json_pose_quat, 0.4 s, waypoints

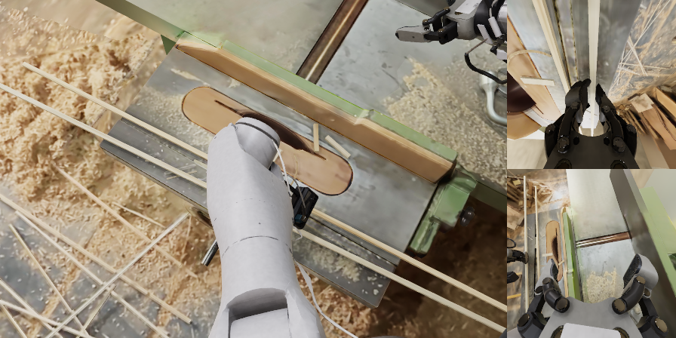R 563 -340 270, 80 24 -55, 26 -96 -3, 121. L 504 37 27, 1 0 -100, -49 87 -1, 9. Camera 276 172 947, 29 -19 -94, -56 -83 0
{"right": {"position": [0.563, -0.340, 0.270], "rotation": [0.076, -0.873, -0.110, -0.469], "gripper": 0.121}, "left": {"position": [0.504, 0.037, 0.027], "rotation": [0.004, -0.255, 0.967, -0.003], "gripper": 0.009}}

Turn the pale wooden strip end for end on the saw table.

{"left": {"position": [0.508, 0.048, 0.040], "rotation": [0.002, -0.251, 0.968, -0.002], "gripper": 0.000}}
